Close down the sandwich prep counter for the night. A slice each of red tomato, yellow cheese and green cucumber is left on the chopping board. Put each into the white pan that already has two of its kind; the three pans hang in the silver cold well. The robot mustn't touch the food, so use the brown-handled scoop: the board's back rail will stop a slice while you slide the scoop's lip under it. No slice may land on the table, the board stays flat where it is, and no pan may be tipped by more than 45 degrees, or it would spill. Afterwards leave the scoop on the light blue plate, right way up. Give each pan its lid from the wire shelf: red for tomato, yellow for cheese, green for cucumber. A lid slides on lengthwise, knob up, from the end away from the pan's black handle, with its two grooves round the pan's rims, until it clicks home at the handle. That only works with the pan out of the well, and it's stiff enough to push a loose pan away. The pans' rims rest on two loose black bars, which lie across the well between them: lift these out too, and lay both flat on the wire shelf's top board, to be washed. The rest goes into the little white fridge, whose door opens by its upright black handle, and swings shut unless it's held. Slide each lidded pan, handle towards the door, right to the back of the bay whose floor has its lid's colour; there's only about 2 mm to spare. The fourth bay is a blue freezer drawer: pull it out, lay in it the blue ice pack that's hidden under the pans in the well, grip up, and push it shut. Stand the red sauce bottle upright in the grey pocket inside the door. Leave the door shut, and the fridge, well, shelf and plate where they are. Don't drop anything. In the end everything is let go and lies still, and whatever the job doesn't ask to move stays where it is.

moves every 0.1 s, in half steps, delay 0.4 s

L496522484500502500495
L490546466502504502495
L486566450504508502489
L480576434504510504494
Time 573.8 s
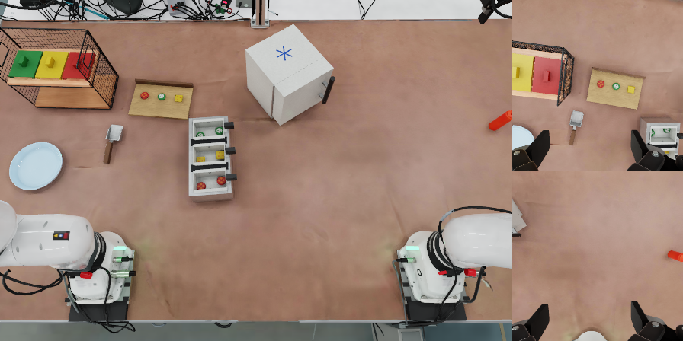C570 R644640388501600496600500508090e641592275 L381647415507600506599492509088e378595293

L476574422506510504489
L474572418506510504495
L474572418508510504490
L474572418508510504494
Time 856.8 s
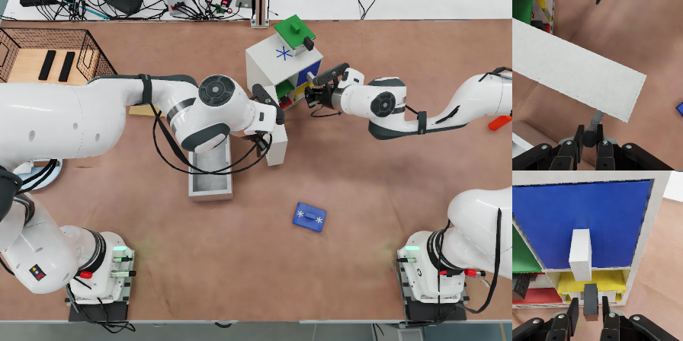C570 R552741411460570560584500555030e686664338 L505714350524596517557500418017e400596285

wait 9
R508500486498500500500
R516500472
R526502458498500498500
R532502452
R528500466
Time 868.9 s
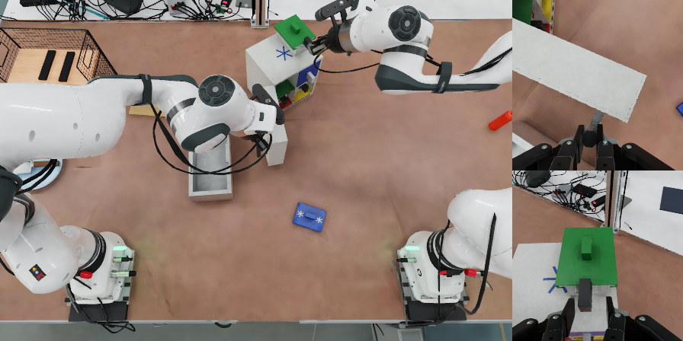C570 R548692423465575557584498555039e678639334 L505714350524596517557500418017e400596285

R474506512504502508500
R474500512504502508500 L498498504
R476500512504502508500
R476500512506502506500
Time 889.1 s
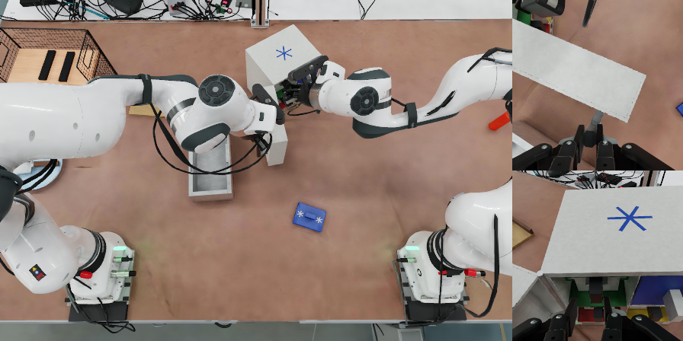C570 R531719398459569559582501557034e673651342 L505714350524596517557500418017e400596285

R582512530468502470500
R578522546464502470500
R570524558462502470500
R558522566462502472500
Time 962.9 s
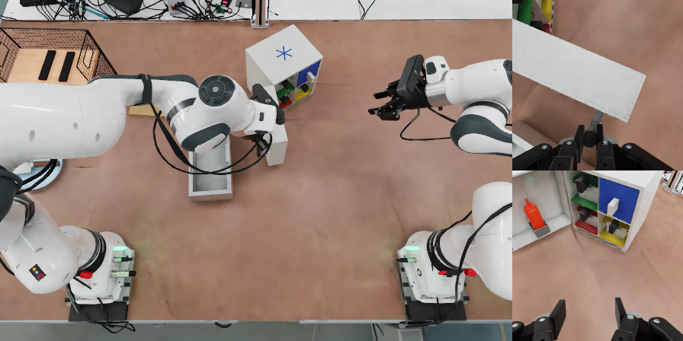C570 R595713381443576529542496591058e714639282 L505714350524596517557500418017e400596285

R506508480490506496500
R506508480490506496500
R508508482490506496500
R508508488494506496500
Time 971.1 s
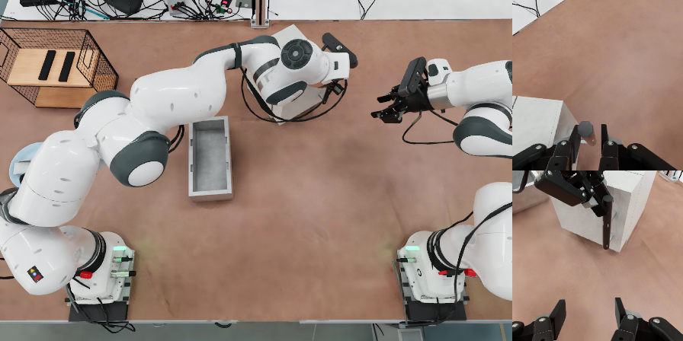C570 R597713378445579528546499589058e713636279 L565713401545581537563501423026e437639315

L472446486
L460430476
L450422470
L444418466
L440420462
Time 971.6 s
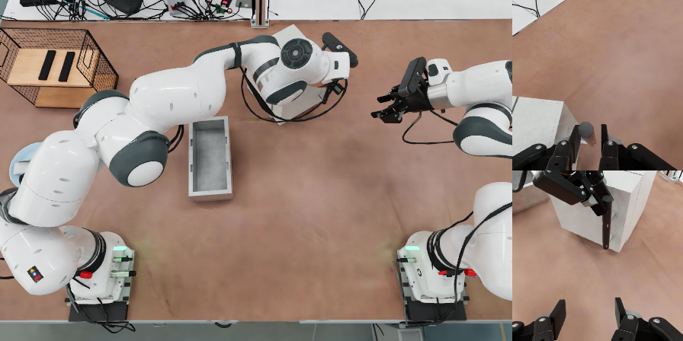C570 R597713378445579528546499589058e713636279 L565711401545581537563500423026e436638315

L438424462
L436428462
L448450472
L460472482
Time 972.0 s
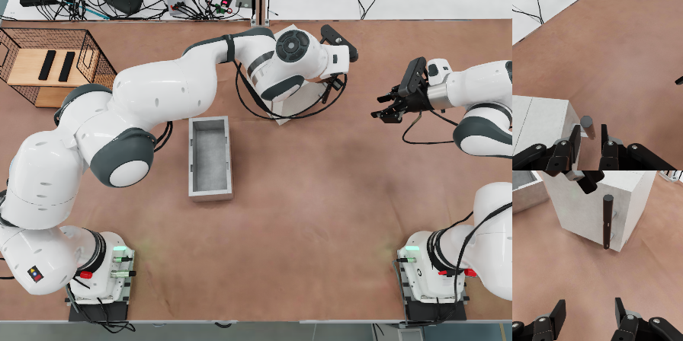C570 R597713378445579528546499589058e713636279 L561701397546581538563501422026e432629312

L470490490
L480498496
L486498502
L494494504
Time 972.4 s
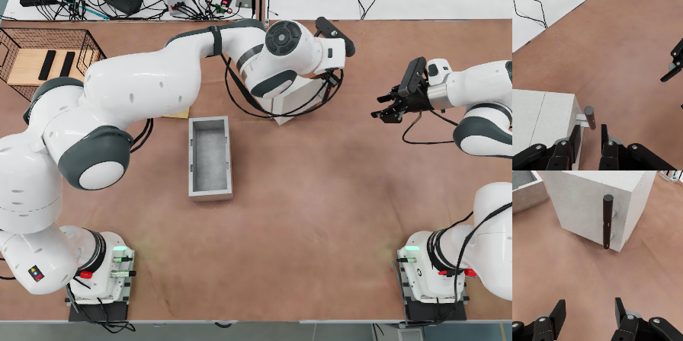C570 R597713378445579528546499589058e713636279 L556691393546580538562501422026e426620308

L500492502
L502492500
L504494500
hold
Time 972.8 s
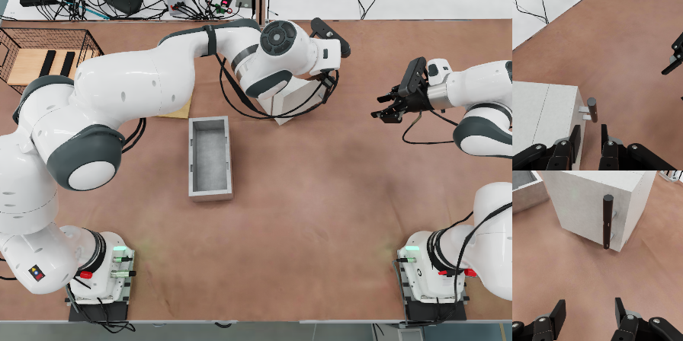C570 R597713378445579528546499589058e713636279 L553691392545581537563501422026e424617307

hold
hold
hold
hold
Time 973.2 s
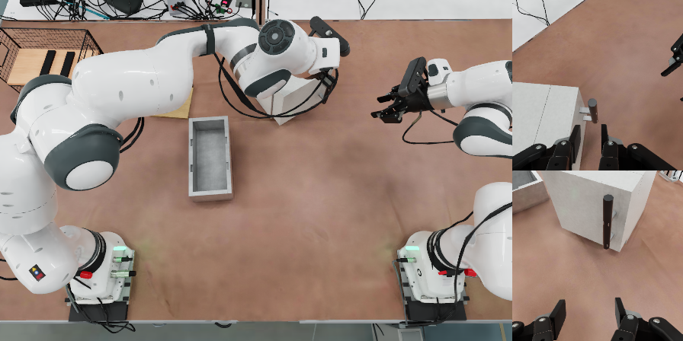C570 R597713378445579528546499589058e713636279 L553690392545581537563500422026e424617307

hold
hold
hold
hold
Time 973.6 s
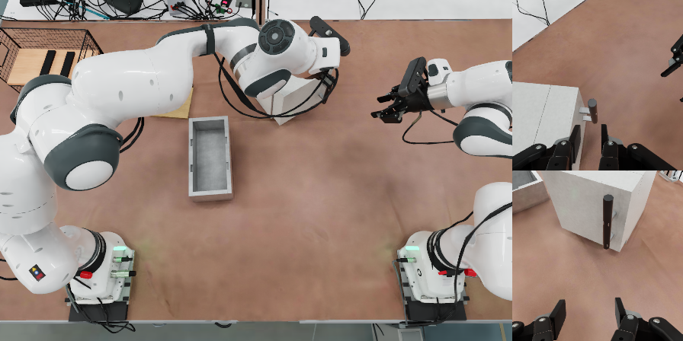C570 R597713378445579528546499589058e713636279 L553690392546581537563500422026e424617307

hold
hold
hold
hold
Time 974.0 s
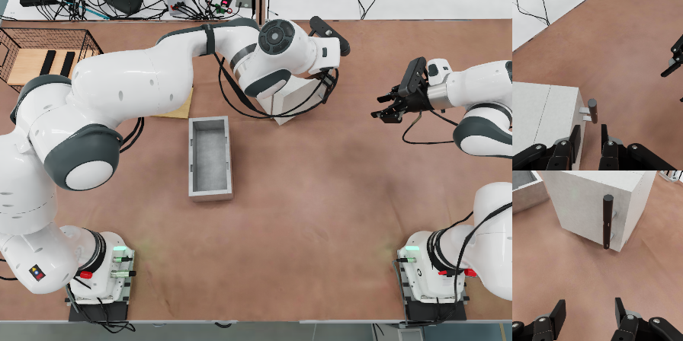C570 R597713378445579528546499589058e713636279 L553690392546581537563500422026e424617307

hold
hold
hold
hold
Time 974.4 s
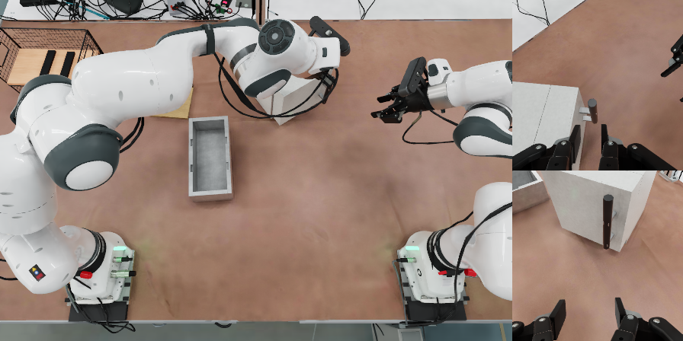C570 R597713378445579528546499589058e713636279 L553690392546581537563500422026e424617307

done
